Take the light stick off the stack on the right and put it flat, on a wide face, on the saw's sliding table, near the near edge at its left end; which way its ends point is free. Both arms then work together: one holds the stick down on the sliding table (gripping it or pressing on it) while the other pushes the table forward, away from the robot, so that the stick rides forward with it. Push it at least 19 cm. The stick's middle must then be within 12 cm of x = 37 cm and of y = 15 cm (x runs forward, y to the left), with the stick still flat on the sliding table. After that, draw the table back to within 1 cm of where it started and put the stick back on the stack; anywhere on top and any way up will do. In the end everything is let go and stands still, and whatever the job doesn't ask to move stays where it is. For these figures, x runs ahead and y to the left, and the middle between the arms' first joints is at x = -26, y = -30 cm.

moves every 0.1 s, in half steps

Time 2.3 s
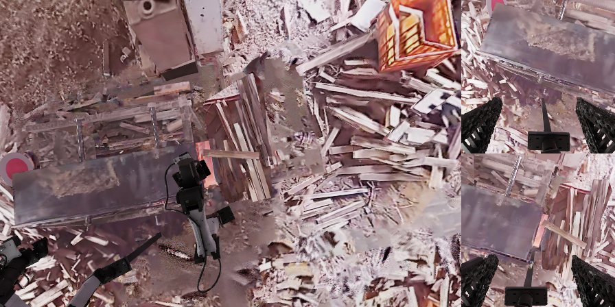C583 R457746263480589541590499544094 L298744182476588542589503545094

R507512505497508501491
R514522507497516503491
R528544517494530504495
R541556526493542508500
R548558533495552509500
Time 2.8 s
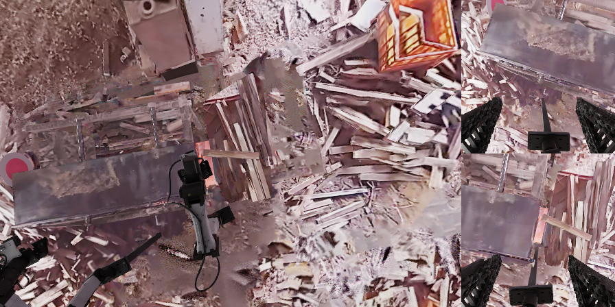C583 R461755264484592536594504532086 L298744182476588542589503545094

R549554535498554510500
R546552536501556509500
R548554537499556508500
R549554540499558508500
R551558540497558507500
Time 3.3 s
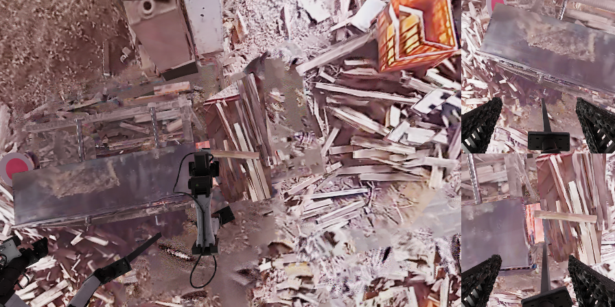C583 R470768269491594534600509500086 L298744182476588542589503545094

R553564541495558507500
R553568541495558507500
R554568539495558507500
R552568539493558506500
R553568537493558506500
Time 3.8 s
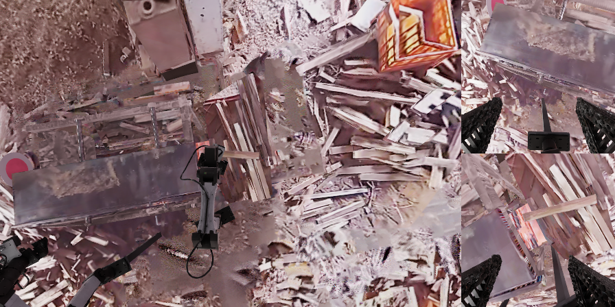C583 R479782275497596528593513466086 L298744182476588542589503545094

R551570536493560506500
R552572532493560506500
R553572530492560505500
R551574530492558505500
R550576527490558505500
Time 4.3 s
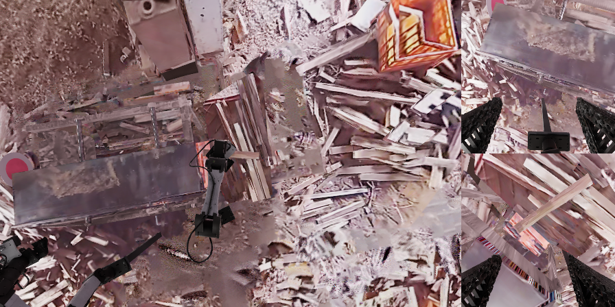C583 R487797280501598521576513436086 L298744182476588542589503545094

R549578524490558505500
R547578522490560505500
R547578522490560503500
R545578521490560503500
R544578521490558503500
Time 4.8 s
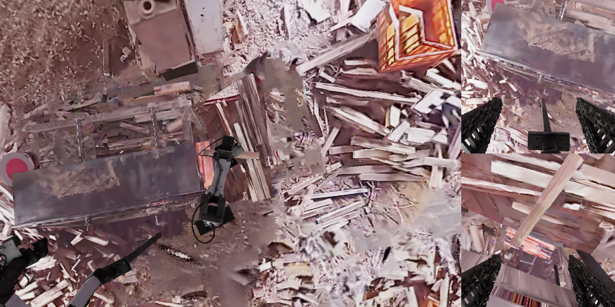C583 R494814284502599511550509414086 L298744182476588542589503545094

R545576523490560503500
R541572526490560503500
R541570528492560504500
R529546519496544500500
R525544514496540500500
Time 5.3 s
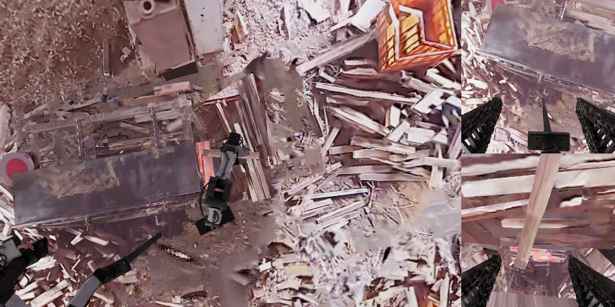C583 R500828287501600504521504402086 L298744182476588542589503545094

R519540511493538502500
R519546511493538502500
R517536506493530502500
R513530500495524502500
R510524502496518500500
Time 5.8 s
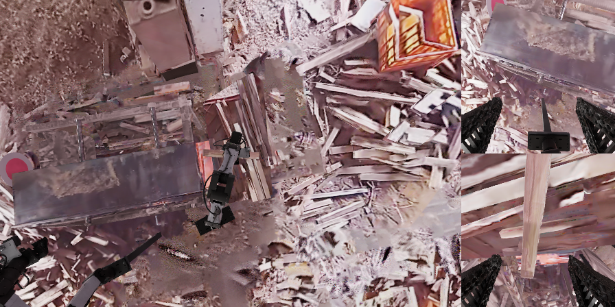C583 R502835289500600502505502400086 L298744182476588542589503545094

R509526503497516501500
R506528500496514500500
R506526500496512500500
R507524498495512502500
R507524498495512502500
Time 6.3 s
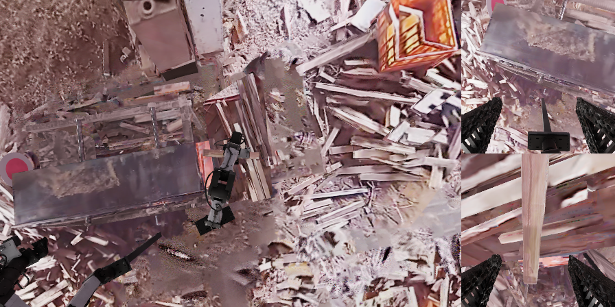C583 R502839289500600501500501400086 L298744182476588542589503545094

R507522498495510502500
R505516498495510502500
R504510500497508501500
R503506499497506501500
R503506497497506501500
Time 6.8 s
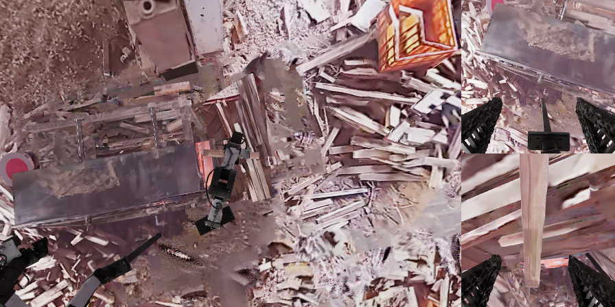C583 R503841290500600501498501400086 L298744182476588542589503545094

R504504495495504502500
R502504494495504502500
R503504493495504502500
R500504489493504502500
R496504488493502502500
